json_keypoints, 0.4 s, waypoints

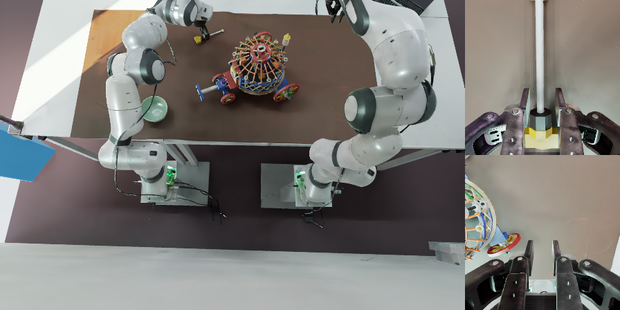R 543 -371 375, -2 -5 -100, 2 -100 5, 24. L 760 191 15, 8 -17 -98, -88 -48 1, 31. Camera -219 11 1142, 25 1 -97, 3 -100 0
{"right": {"points": [545.7, -365.4, 495.3, 543.0, -349.4, 374.4, 543.8, -393.2, 376.5]}, "left": {"points": [750.4, 211.3, 132.8, 738.1, 178.6, 15.2, 782.6, 202.8, 14.8]}}

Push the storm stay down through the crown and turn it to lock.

{"right": {"points": [545.5, -365.6, 495.5, 542.8, -349.9, 374.6, 543.6, -393.0, 376.7]}, "left": {"points": [753.7, 208.5, 127.2, 742.8, 175.7, 9.6, 787.5, 200.0, 9.6]}}
